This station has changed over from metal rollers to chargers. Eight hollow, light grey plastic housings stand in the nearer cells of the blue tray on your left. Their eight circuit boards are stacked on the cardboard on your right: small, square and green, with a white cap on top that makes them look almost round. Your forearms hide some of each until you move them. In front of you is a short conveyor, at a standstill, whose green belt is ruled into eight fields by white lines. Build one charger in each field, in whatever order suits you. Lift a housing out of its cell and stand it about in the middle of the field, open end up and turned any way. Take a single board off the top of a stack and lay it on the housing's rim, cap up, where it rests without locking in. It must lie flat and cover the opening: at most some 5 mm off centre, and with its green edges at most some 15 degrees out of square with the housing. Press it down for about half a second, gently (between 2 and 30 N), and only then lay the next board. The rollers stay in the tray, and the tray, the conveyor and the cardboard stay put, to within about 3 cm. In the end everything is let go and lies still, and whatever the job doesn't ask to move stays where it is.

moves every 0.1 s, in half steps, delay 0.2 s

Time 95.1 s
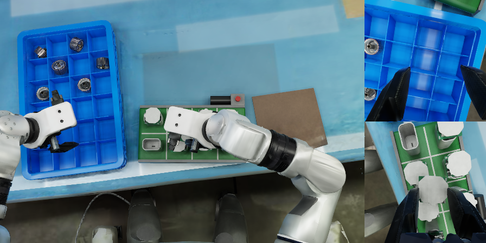C579 R496688276460591505518502598034e550642253 L435684279539591517536502407060e419636227

R473504497501484501504
R487500502501494501500
R496498504500500500490
R496498504
R496498504501500501504
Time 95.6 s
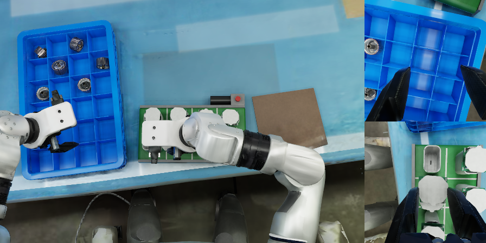C579 R487690273460591497498502600033e543641256 L435684279539591517536502407060e419636227

R497498506
R497498503501500501490
hold
hold
R489500501500502500504
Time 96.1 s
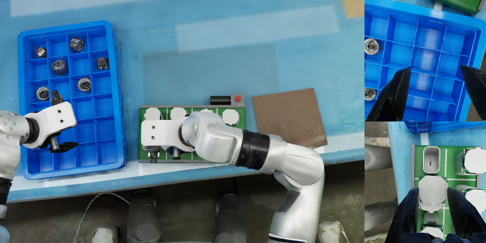C579 R487690273460591497498502600033e542641256 L435684279539591517536502407060e419636227

R480500501
R464502497500500500490
R456504498
R455512499
R463518502500504500504
